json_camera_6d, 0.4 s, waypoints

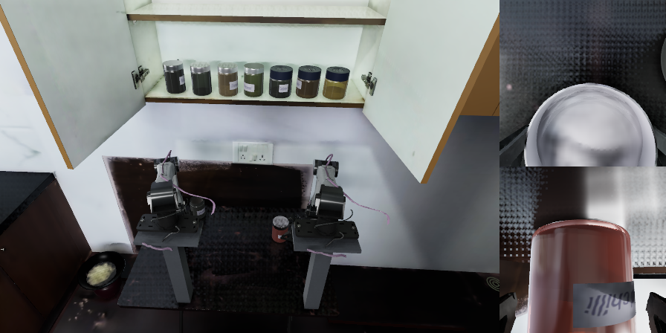R 173 318 1418, -79 37 49, -24 56 -80, 89. L -360 297 1516, -11 42 90, 98 -13 18, 77. Camera 1141, 0 -81 -58
{"right": {"position": [0.173, 0.318, 1.418], "rotation": [0.566, 0.745, 0.352, -0.237, 0.557, -0.796], "gripper": 0.089}, "left": {"position": [-0.360, 0.297, 1.516], "rotation": [-0.192, -0.900, 0.392, 0.975, -0.131, 0.178], "gripper": 0.077}}

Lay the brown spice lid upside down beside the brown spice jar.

{"right": {"position": [0.159, 0.314, 1.422], "rotation": [0.561, 0.743, 0.365, -0.239, 0.567, -0.789], "gripper": 0.090}, "left": {"position": [-0.360, 0.297, 1.516], "rotation": [-0.192, -0.900, 0.391, 0.975, -0.131, 0.178], "gripper": 0.037}}
